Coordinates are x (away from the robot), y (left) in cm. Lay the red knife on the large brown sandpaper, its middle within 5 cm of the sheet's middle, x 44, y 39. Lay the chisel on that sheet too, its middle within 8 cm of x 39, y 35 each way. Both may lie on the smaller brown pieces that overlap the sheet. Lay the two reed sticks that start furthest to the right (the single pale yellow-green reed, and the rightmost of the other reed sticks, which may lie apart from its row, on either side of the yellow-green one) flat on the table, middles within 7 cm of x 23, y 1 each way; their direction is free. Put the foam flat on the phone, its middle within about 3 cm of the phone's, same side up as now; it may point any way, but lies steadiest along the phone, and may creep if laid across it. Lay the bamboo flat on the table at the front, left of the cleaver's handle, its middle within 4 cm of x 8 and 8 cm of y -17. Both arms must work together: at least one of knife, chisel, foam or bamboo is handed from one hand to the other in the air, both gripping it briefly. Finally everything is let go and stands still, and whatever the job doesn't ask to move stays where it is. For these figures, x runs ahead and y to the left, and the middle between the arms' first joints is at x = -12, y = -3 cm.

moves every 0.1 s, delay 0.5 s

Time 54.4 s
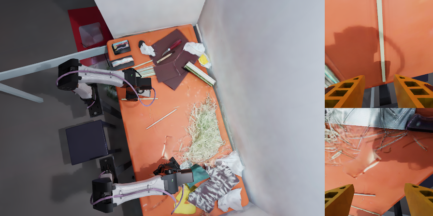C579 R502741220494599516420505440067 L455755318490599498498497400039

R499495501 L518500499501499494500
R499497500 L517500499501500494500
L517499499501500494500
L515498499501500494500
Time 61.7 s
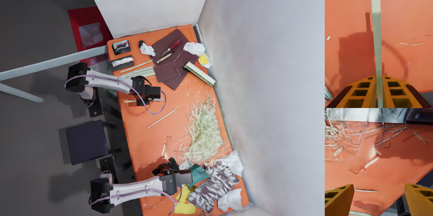C579 R501739221494598519418506443067 L474751308501600500509500400006

L501529499
L498524499
L498518499
L497515500
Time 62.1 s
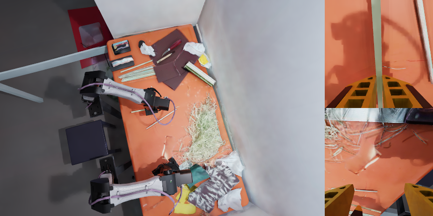C579 R501739221494598519418506443067 L481761299498600500520501402006

L495515500500499503519
L493515500500499504519
L493515500501499504515
L493513500500499503500
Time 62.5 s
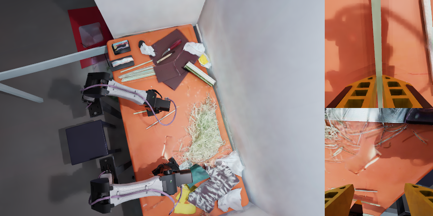C579 R501739221494598519418506443067 L483766299500600500522500403006

L496507500
L499502500
hold
hold
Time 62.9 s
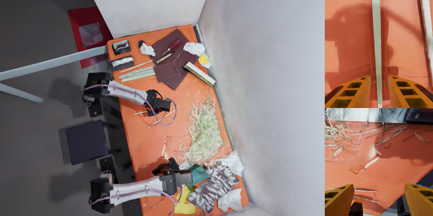C579 R501739221494598519418506443067 L484767299500600500523500403023

hold
hold
L500492500
L500485500
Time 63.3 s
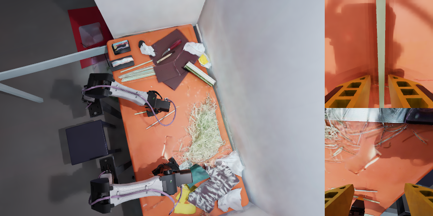C579 R501739221494598519418506443067 L482770299498600500524501403024

L504466505500503499500
L509448509500505496500
L523436522500513490506
L531431537500519485506
L541445553501527481510
L546462560503533479507
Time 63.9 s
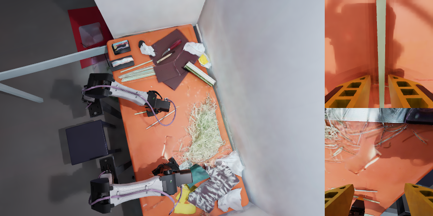C579 R501739221494598519418506443067 L482769299497600500524501403024

L551477562505538477511
L559483561507541474508
L567487560510542471511
L570490560512543469507
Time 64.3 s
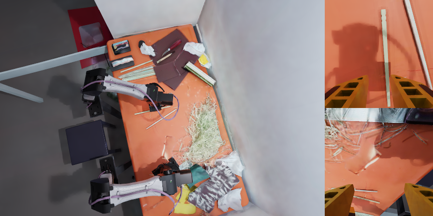C579 R501739221494598519418506443067 L490755306506600499515498401031

L571490560515542469511
L573486561517541467508
L571485557517536469508
L566486553516532471505
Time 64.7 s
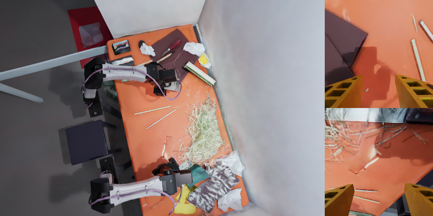C579 R501739221494598519418506443067 L503750328524597498486502401044

L551488538512524479500
L538490524508517485500
L523489509505511490500
L515487502503508492500
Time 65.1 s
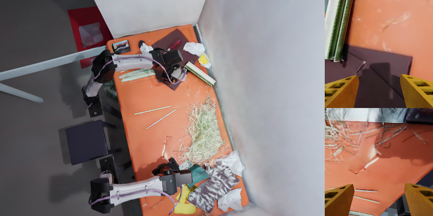C579 R501739221494598519418506443067 L521752349546589496456519412057

L510488499502506494500
L509488500501504494500
L509488501501503495500
L509488501501503495500
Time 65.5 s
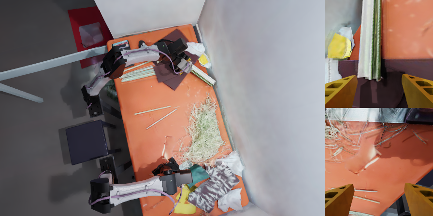C579 R501739221494598519418506443067 L535753362558581495445535424061

L509489501501503495500
L505495501500502497500
L502500501
L500502501
